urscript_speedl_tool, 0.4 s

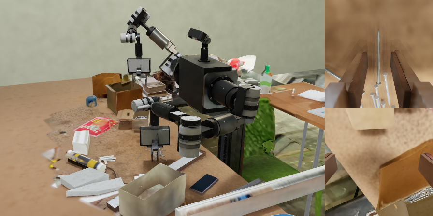R -142 593 2059, 1 100 0, -100 1 7, 73. L -36 803 1474, 0 100 0, -100 0 -7, 20. Camera 822, 0 34 94, 100 0 0

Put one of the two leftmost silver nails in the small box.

speedl(in_tool([0.000, 0.000, 0.000, 0.00, 0.00, 0.00]), a=5) # right
rq_move(0) # right
speedl(in_tool([0.000, 0.000, 0.010, 0.00, 0.00, 0.00]), a=5) # left
rq_move(191) # left
